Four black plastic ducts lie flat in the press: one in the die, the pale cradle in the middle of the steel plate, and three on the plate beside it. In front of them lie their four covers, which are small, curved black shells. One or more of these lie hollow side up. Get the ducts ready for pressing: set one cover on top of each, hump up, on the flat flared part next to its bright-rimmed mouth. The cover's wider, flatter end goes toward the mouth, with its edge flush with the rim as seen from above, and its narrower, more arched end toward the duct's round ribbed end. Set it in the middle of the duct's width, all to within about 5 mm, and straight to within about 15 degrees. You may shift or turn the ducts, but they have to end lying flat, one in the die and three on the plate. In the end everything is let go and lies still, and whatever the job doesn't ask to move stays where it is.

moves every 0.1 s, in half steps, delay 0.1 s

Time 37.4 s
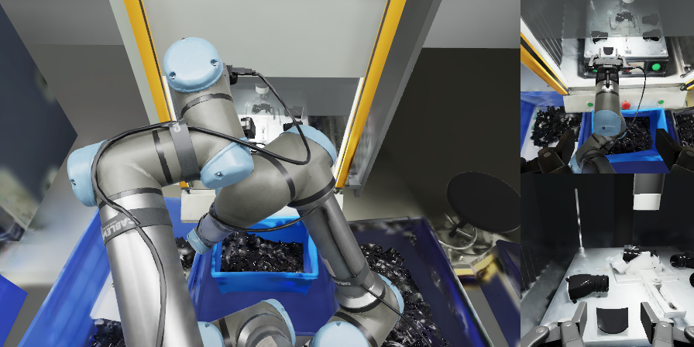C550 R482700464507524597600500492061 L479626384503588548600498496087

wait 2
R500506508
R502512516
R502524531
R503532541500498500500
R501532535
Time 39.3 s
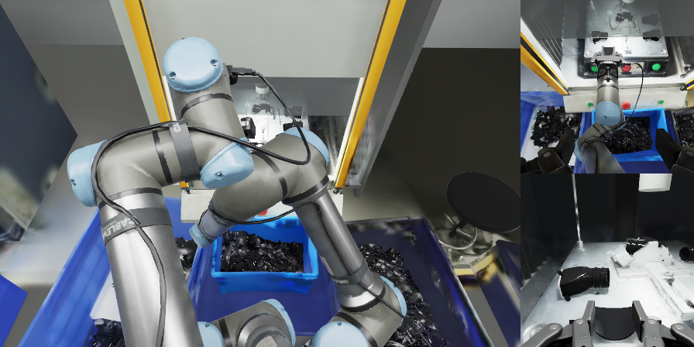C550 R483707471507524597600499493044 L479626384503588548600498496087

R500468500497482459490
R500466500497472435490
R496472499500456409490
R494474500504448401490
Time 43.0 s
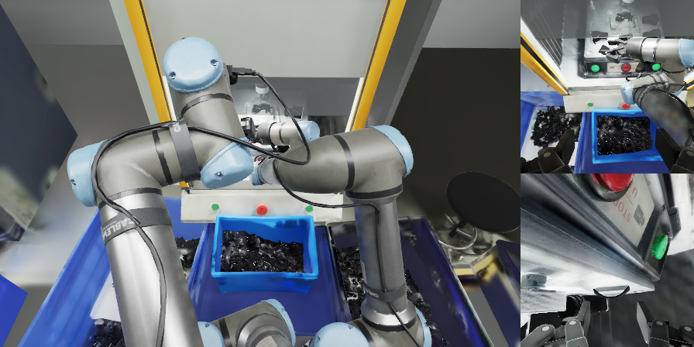C550 R478704470425549545443487419055 L479626384503588548600498496087

R490468503439584558500
R493476498445590567500
R495480497452592567500
R497486495456594568500
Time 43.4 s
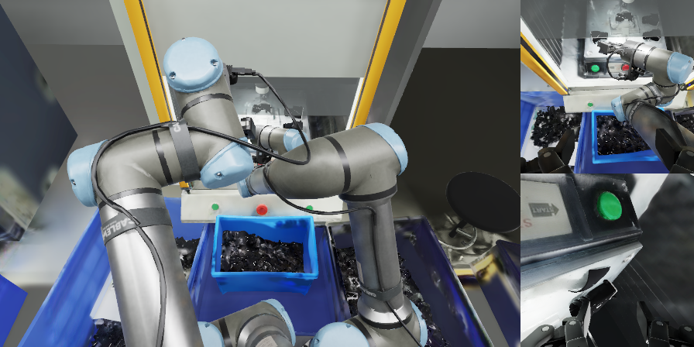C550 R477698470440543567428434478055 L479626384503588548600498496087

R498488494458596567500
R500490492463596572500
R500490494468596575500
R498494492478592580500
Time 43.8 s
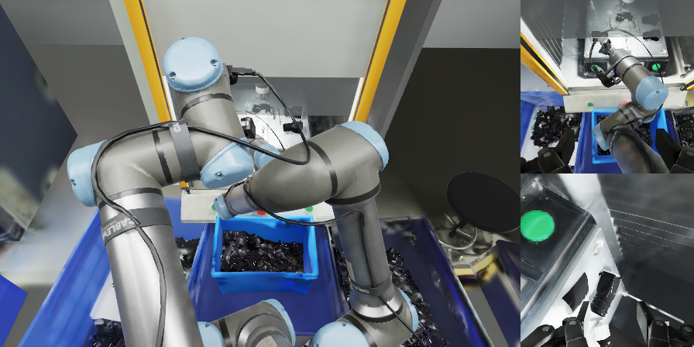C550 R477697469469541586468410531055 L479626384503588548600498496087

R498496492485592583500
R498502492498590585500
R498506492504592584500
R498508492510590584500
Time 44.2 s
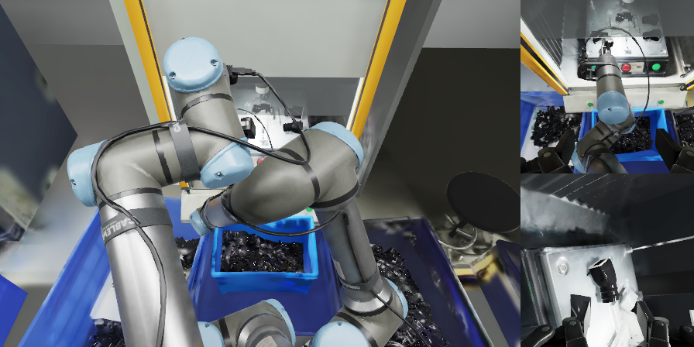C550 R476696468497538593530412537055 L479626384503588548600498496087

R498508492509584578500
R499506496509556556500
R499504496510552553500
R499500498510536537500
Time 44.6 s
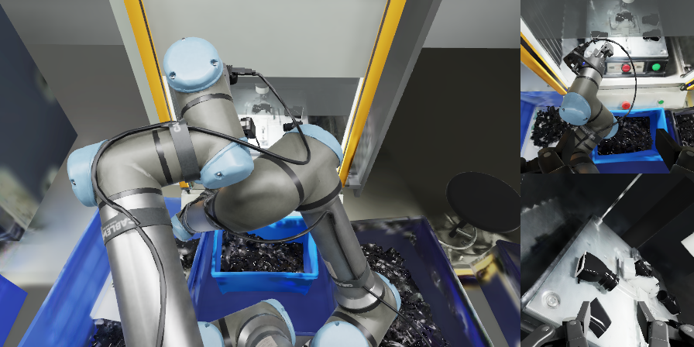C550 R476698467524537590575435507055 L479626384503588548600498496087

R498502494512550551500
R499500496510536537500
R499502496521548554500
R499504496529552561500
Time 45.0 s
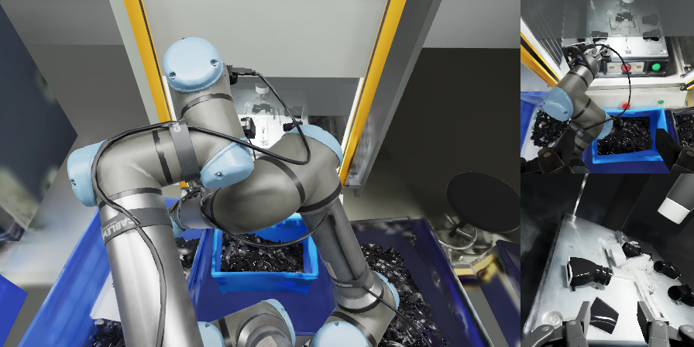C550 R476699466538540583589461478055 L479626384503588548600498496087

R499506496528548559500
R497506497519534540500
R498500501509514518500
R498496501504506507500
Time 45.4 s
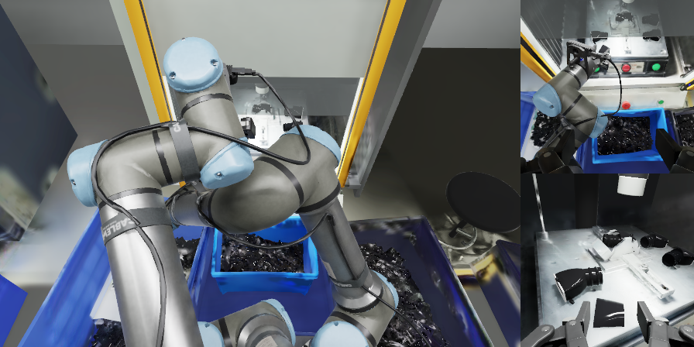C550 R476700465546541579588491453055 L479626384503588548600498496087

hold
hold
hold
R504506507
R508512514
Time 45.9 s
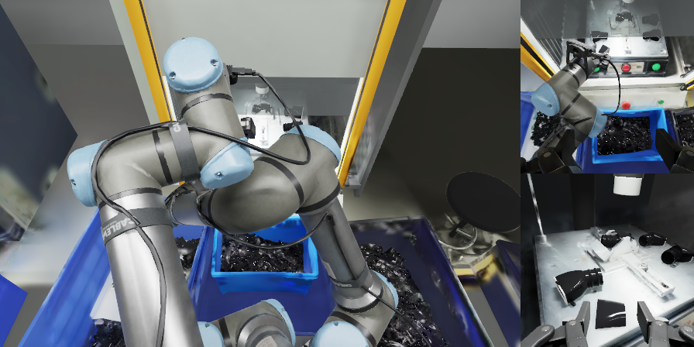C550 R476700465546541579588493452055 L479626384503588548600498496087

R514526527
R518534535
R515536531
R510530520
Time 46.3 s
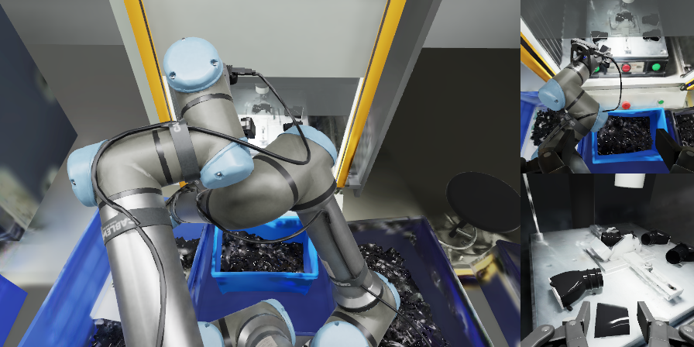C550 R479705471546541579587493452055 L479626384503588548600498496087

R505520509
R503514503
R501508502500502500460
R498506501500502500460
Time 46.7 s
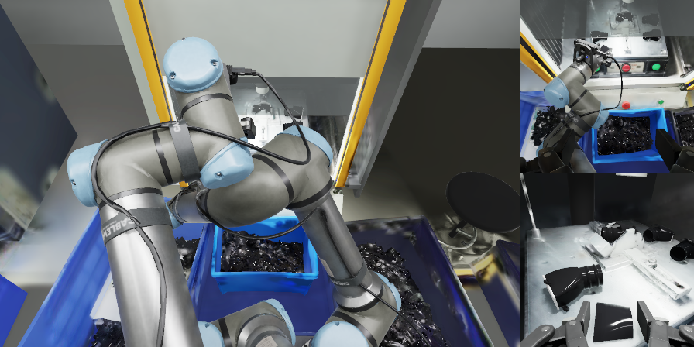C550 R480707472546541579587493452054 L479626384503588548600498496087

R498504501500502500460
R498502501500500500461
R500502500500500500461
R500502500500500500460
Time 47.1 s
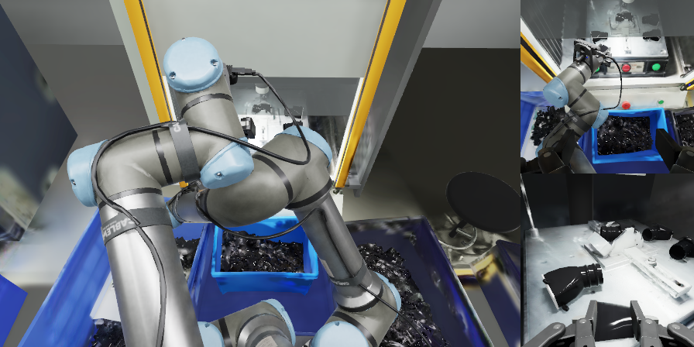C550 R480707472547541578587493451040 L479626384503588548600498496087

hold
R500490500500498500490
R500476500
R498464501498468492490
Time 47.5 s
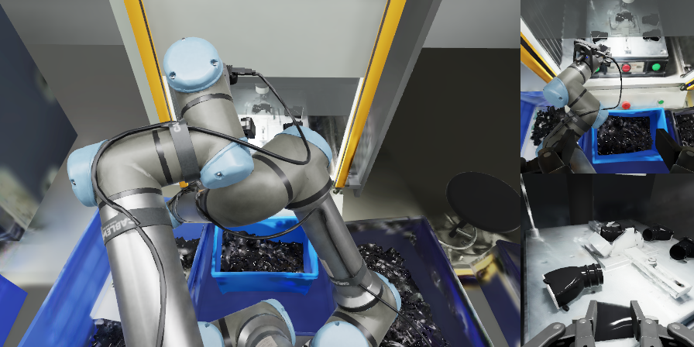C550 R479706472546541579587493452040 L479626384503588548600498496087

R497458503496442486490
R497458503497420480490
R497456503497420480490
R498468501498440484490
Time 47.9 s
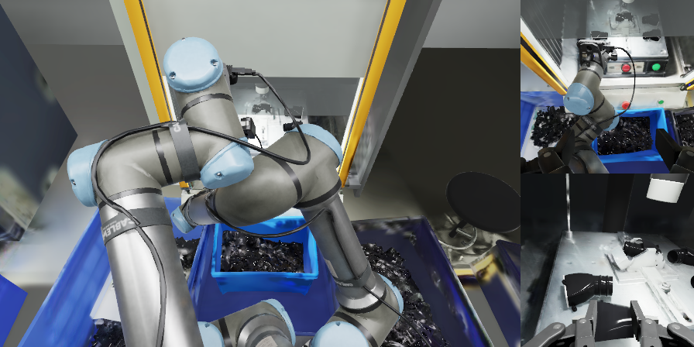C550 R478699472515540591598483491040 L479626384503588548600498496087

R500476500499458490490
R500488500501482496490
R502492499499492498490
R502496499
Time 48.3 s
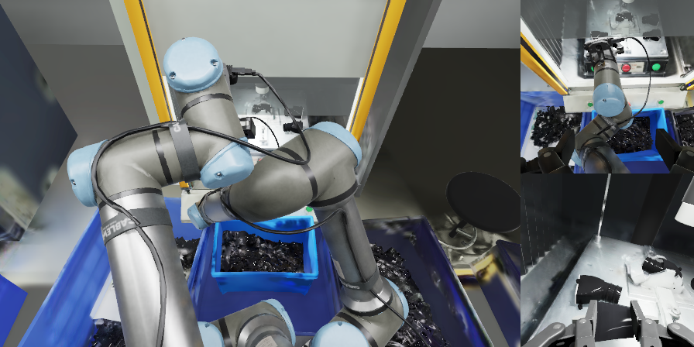C550 R478697472500540592597478509040 L479626384503588548600498496087

R500496500
hold
R502496499
hold
hold
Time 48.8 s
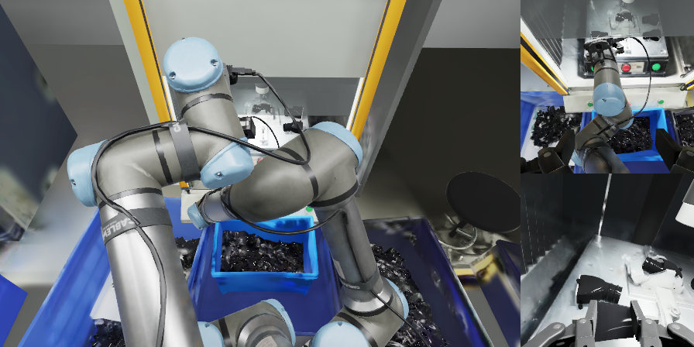C550 R478697472500540592597478510040 L479626384503588548600498496087

hold
hold
R493500512
R485500523
R468504550
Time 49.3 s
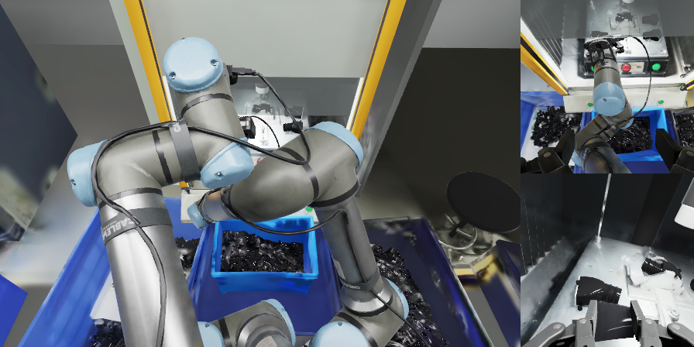C550 R477696474500540592597478509040 L479626384503588548600498496087

R458508567
R456510574500498500490
R461514564
R479522537
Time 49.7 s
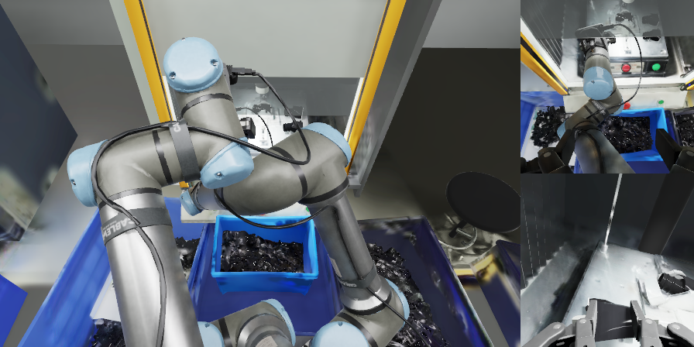C550 R470697486499540592597479510040 L479626384503588548600498496087

R491526519
R501520502500498500514
R499510502500498500509
R498504501500500500509
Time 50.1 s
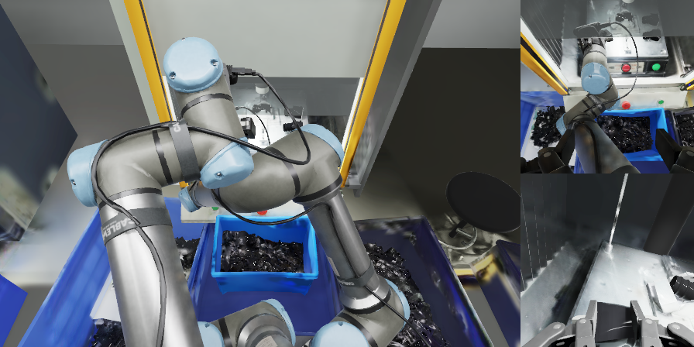C550 R469699488499540592597479510042 L479626384503588548600498496087

R498504501
hold
R498504499
hold
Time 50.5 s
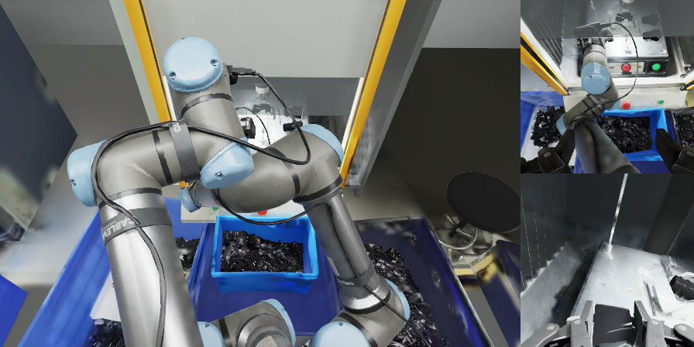C550 R469700488499540592597479510048 L479626384503588548600498496087

hold
R501488498
R505474495
R525474462500504506500
R546482432500508515500
R567490403499510521508
R571488396500512523508
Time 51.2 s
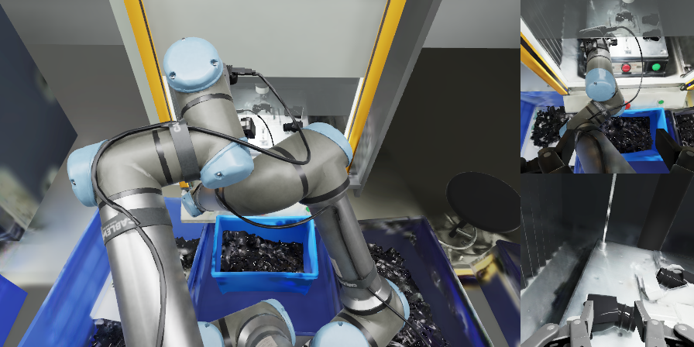C550 R474697480500540592598484508048 L479626384503588548600498496087

R570490398499512521510
R564490406499512521500
R548490433500508515500
R533492452501506510500
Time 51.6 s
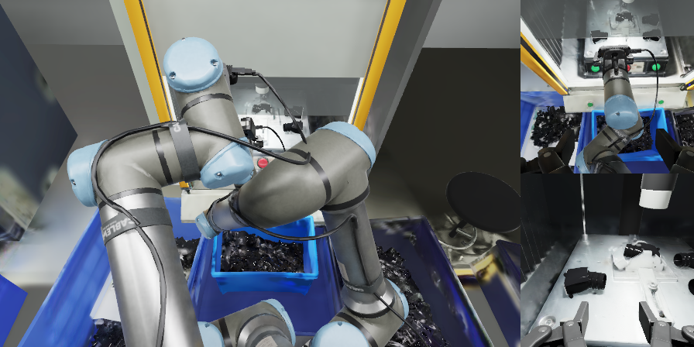C550 R488696461501541591600498500059 L479626384503588548600498496087

R515494479
R508496490
R502496499
hold
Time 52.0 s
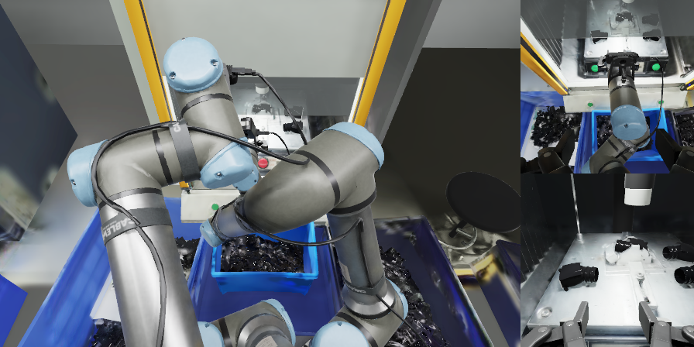C550 R489695458501541591600499499059 L479626384503588548600498496087

hold
hold
hold
hold
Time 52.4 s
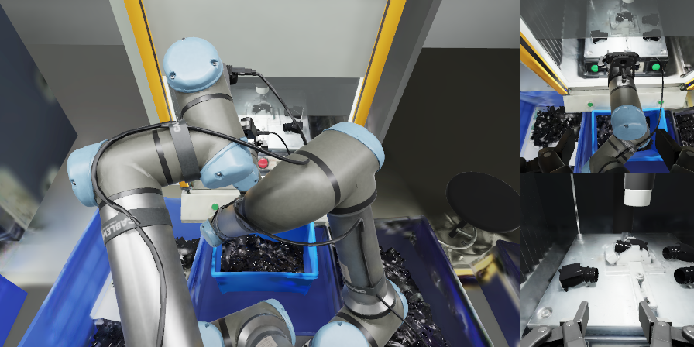C550 R489695458501541591600500499059 L479626384503588548600498496087

hold
hold
hold
hold
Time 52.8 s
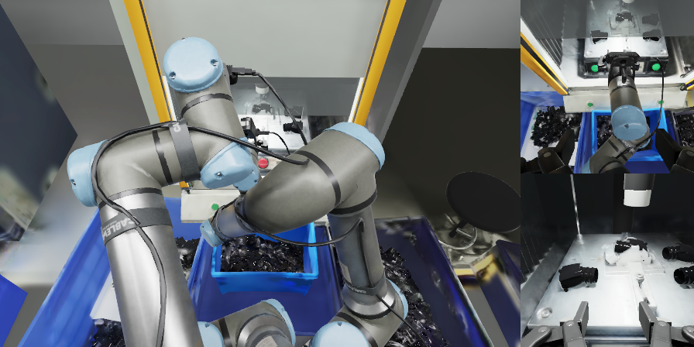C550 R489695458501540591600500499059 L479626384503588548600498496087

hold
hold
hold
hold
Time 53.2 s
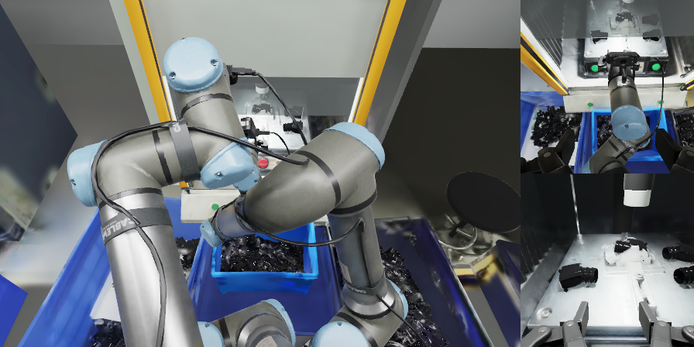C550 R489695458501540591600500499059 L479626384503588548600498496087

done
